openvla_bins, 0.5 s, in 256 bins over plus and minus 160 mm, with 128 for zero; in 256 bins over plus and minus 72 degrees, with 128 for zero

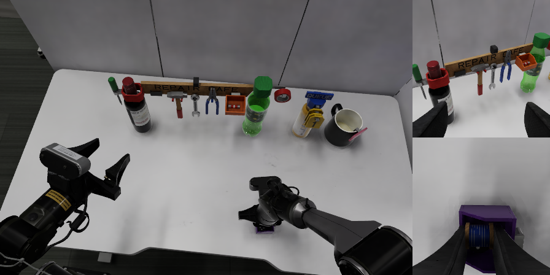R 155 222 902, 1 40 92, 100 -3 1, 21. L -193 31 654, 43 -59 68, 89 41 -21, 68. Camera 938, 0 -46 -89

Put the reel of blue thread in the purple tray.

129 128 128 128 128 127 93 128 128 128 128 128 128 175
